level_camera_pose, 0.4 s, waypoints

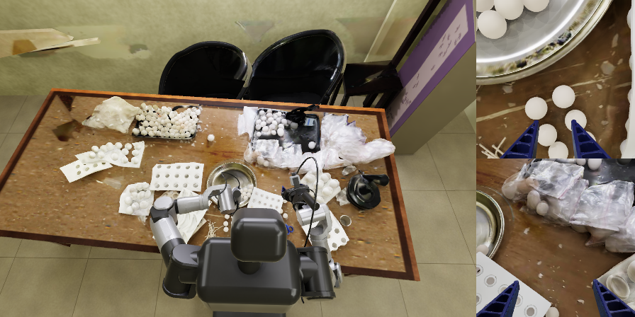R 231 1218 505, -20 62 76, 96 -3 28, 68. L -72 1360 401, 5 99 9, 91 -1 -41, 31. Camera 1426, -2 88 48, 100 2 0
R558804376480562576596497528068 L482840350505599509591499459031

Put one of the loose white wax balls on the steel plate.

R559808373478565573594496533047 L478837349511598514589497455030
